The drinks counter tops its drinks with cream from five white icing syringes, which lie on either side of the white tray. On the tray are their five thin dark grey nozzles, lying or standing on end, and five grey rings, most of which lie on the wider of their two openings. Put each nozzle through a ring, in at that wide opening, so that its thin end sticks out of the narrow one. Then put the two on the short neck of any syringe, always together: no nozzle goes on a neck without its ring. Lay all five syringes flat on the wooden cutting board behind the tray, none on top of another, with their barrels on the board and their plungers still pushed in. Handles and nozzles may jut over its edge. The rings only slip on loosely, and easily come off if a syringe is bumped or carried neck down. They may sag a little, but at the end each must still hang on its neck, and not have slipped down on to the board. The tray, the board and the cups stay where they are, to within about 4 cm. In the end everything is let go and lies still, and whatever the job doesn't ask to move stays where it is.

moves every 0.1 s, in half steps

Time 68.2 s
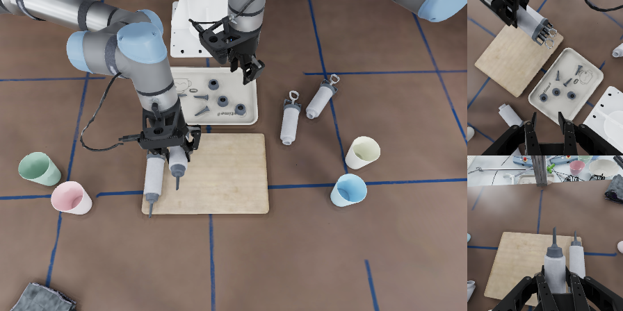C566 R471677323508596473401506491044 L510665381500600500439500579051

R485616447542522520490 L520670491500522500500
R490600462535512512490 L515632495500514500500
R495586474531506507490 L509600496500508500500
R497566482526504504490 L505564499
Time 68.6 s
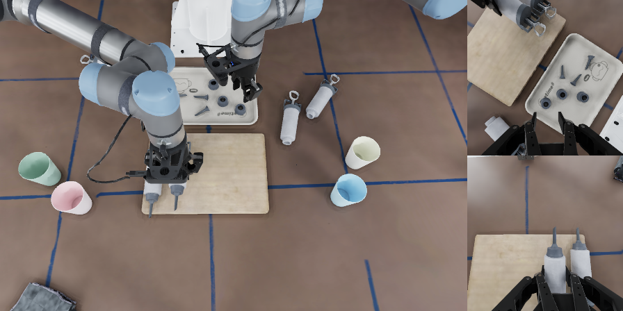C566 R470689318500599488400500499044 L512682380500600500445500584051

R499550490522502502490 L505538499
R499538495519502500490 L503520499
R499528497516500500490 L503510499
R499518497512500500490 L503506499
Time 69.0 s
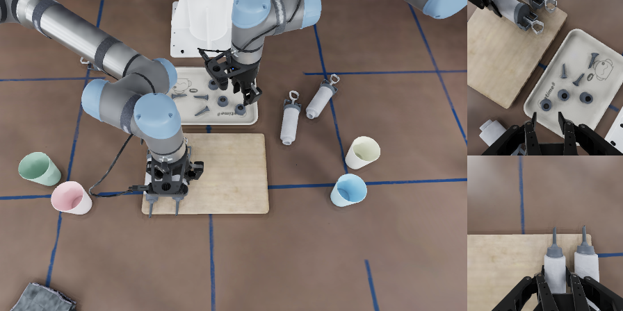C566 R469695317500600497400500499044 L512685380500600500445500584051

R499512497507500500490 L501504498
R501506498
hold
hold
